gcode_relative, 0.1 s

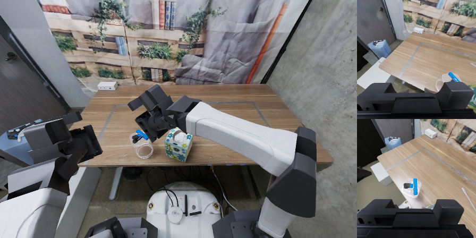R 308 122 205, 48 51 -71, 73 -68 0, 38. L 251 341 211, 77 31 -56, 38 -93 1, 44. Camera -16 33 627, 69 -2 -72, -5 -100 -1

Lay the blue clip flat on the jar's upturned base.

T1 G91 G1 X-11.0 Y-13.3 Z8.0 A-2.2 B2.0 C0.0 S37.0
T2 G91 G1 X0.0 Y0.0 Z0.0 A0.0 B0.0 C0.0 S44.3
